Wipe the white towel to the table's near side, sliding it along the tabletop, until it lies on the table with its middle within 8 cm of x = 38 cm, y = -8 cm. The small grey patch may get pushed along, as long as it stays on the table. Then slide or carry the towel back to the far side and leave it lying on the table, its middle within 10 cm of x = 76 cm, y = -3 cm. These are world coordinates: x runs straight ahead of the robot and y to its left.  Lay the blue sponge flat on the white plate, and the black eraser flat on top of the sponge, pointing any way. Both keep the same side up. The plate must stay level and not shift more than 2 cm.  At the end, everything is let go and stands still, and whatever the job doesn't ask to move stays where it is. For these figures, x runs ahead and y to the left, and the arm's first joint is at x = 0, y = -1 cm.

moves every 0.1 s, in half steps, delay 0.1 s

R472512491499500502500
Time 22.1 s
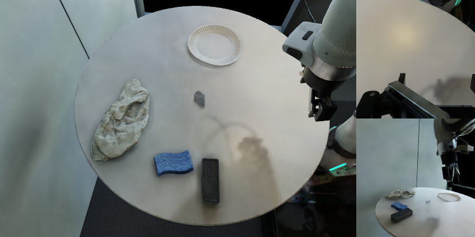C563 R580628326525596513504512401088e681563320

R444526484498502506500
R406542471495504509500
R380554460495506509500
R366562453493508508500
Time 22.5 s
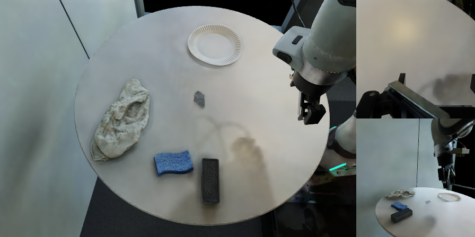C563 R570632324520597512504512401088e675561320

R358562451493508508500
R356560450491510508500
R356558450491510510500
R356558452491510510500
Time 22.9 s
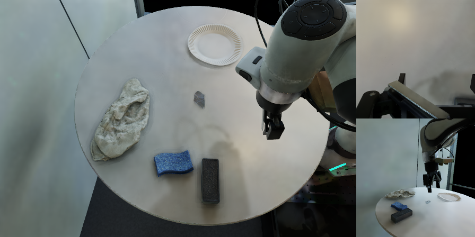C563 R550642318515598509501509400088e658556321

R356558452492510510500
R356558452492510510500
R356558452492510510500
R355558454492510510500
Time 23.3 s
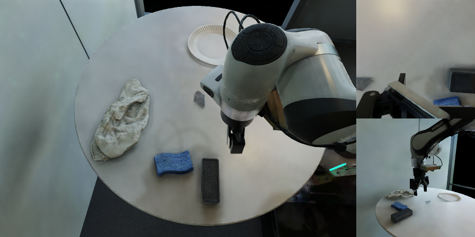C563 R530651311509599506498506400088e640555322

R353560455492510510500
R352560457492508510500
R351560459494508511500
R364556465497508508500
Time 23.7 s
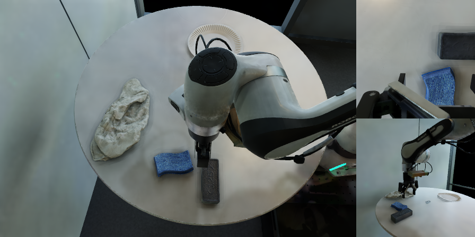C563 R510660305503600501495501400088e622557322

R375550469498506506500
R413532477
R444516486
R471504492
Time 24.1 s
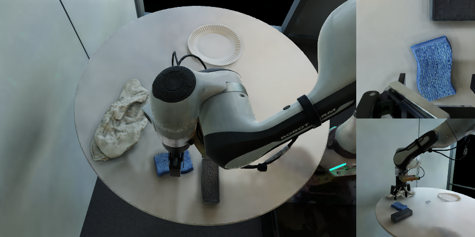C563 R496667301502600499494499400088e609562323

R485496495
R492494497
R496496499
hold
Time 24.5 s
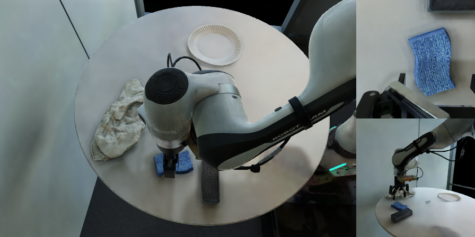C563 R494667301501600499493499400088e607563323

hold
hold
hold
hold
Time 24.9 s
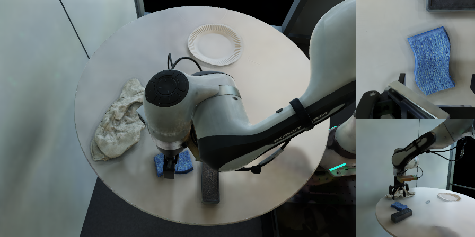C563 R494667300500600500492500400088e606563323

R503526499
R505552497
R503576497
R504592499
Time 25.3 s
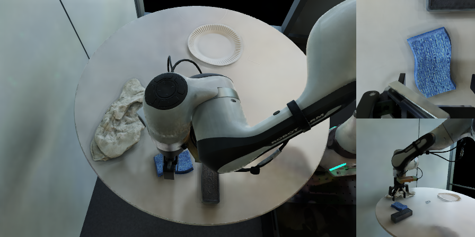C563 R494671300501600500492500400088e605564323

R504574499
R504550501
R503522503501500503489
R503506503501500503489
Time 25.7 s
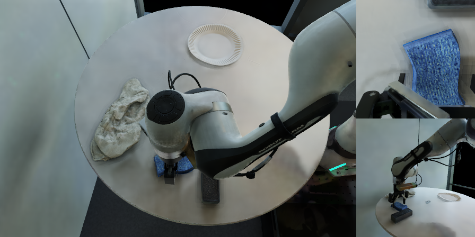C563 R494681300502600500493500400086e601566323

R505500504501500503492
R505500504
R505500504
R505500504
R505500504
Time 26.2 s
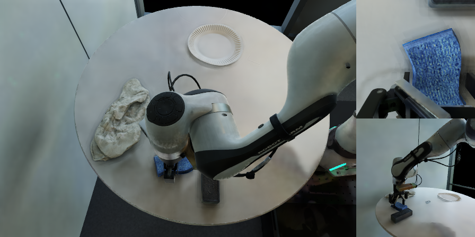C563 R494681300501600500493500400077e601566323

R505498504
R506496502
R506494502
R506494502500500500460
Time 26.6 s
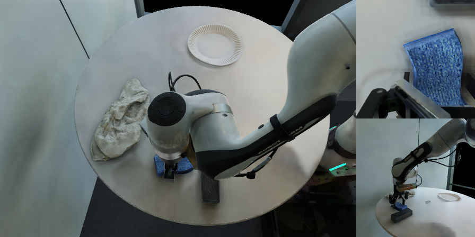C563 R494681300501600500493501400077e601566323

R504496501500500500460
R502498501500500500460
R500500500500500500460
R500502500498500499460
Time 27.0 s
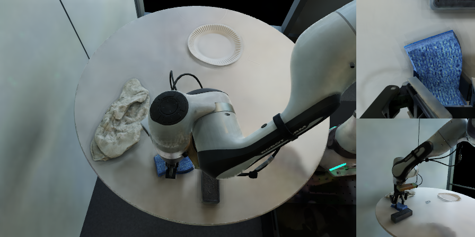C563 R495681300501600501493501400054e602566323

R498502499498500499460
R498502499498500499460
R499502497498500499460
hold
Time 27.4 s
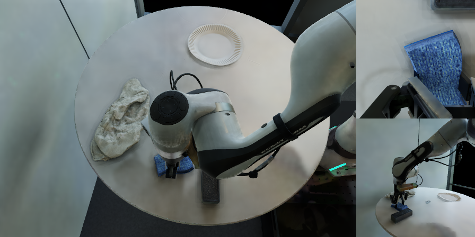C563 R495681300501600501492501400054e602566323

hold
hold
hold
hold
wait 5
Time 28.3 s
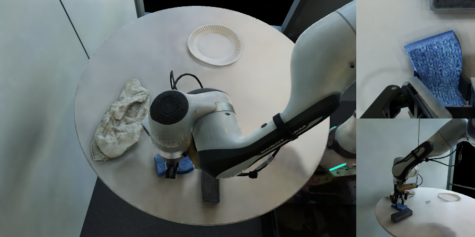C563 R495681300501600500492500400054e603565323

R500470506
R501440511
R513418549500492500490
R531404586503484499490
R546418621503476499490
R559438640501472496490
